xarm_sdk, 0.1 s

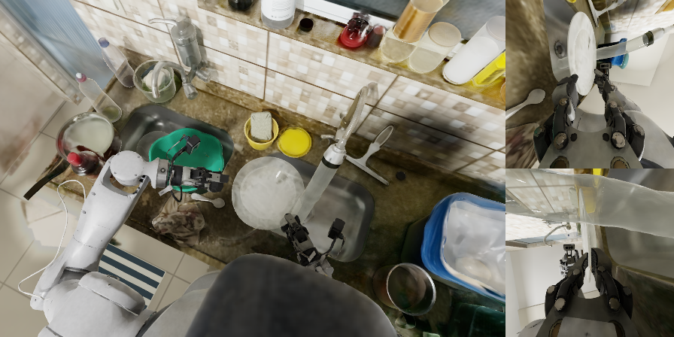R 346 6 83, 67 71 -23, -16 -16 -97, 5. L 356 215 136, 38 -87 -32, 6 -32 95, 40. Camera 175 41 872, 32 14 -94, 41 -91 0
right.set_servo_cartesian([346.2, 6.0, 83.3, -103.2, 0.1, -43.4])
right.set_gripper_position(34)
left.set_servo_cartesian([356.0, 214.9, 136.0, 108.7, -3.7, 22.2])
left.set_gripper_position(285)

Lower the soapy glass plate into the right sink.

right.set_servo_cartesian([345.5, -1.1, 92.9, -101.4, 0.4, -43.9])
right.set_gripper_position(0)
left.set_servo_cartesian([352.5, 211.6, 132.6, 107.9, -2.4, 21.1])
left.set_gripper_position(279)
